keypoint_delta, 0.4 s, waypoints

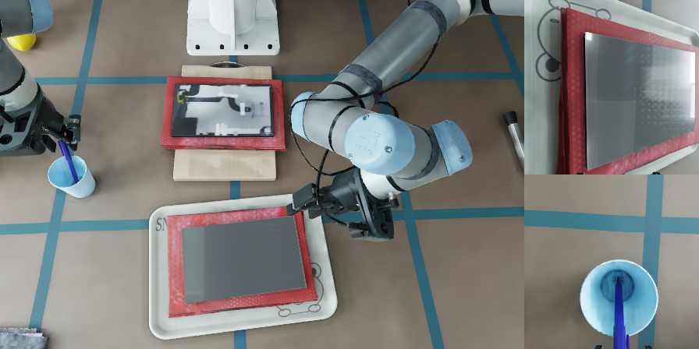R -381 689 372, 0 100 0, -100 0 -8, 40. L 112 702 239, -60 80 -6, -80 -60 -8, 60. Camera 799, 4 91 41, 100 -5 0

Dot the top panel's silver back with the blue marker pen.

R501503498460499498540499504 L495500519508508502503500501
